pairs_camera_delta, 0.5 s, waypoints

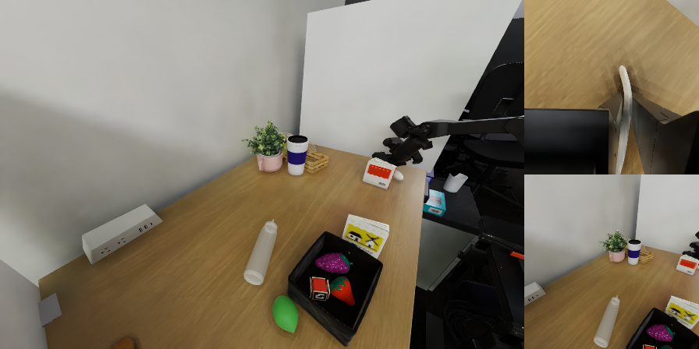R 562 -35 817, 0 47 88, 100 -7 4, 5. Camera 652, -4 -85 -53

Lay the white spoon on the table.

position x=-1 y=-15 z=-10 rotation rx=+1.3 ry=-0.3 rz=+0.4 grip=-5
